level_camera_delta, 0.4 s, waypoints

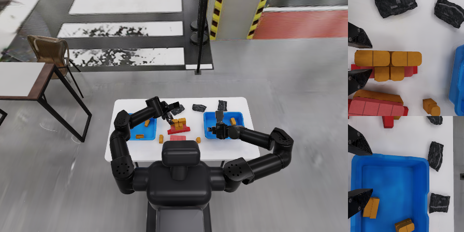R 266 1256 644, 0 86 50, 100 0 1, 59. L -42 1302 741, 34 94 6, 17 1 -99, 36. Camera 1437, -2 86 52, 100 2 0

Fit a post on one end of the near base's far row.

R500500500500500500501 L500494500500500500502
